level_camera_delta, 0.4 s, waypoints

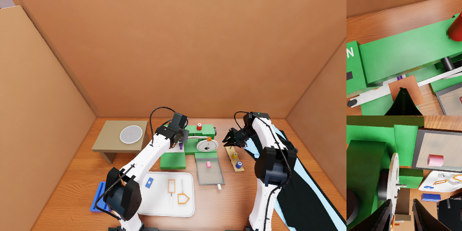R 277 690 446, -65 76 2, 3 6 -100, 24. L 23 623 469, 22 77 60, 94 -1 -34, 0. Camera 863, -2 71 70, 100 3 0

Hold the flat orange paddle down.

R481510521493504508499 L500500500500500500500
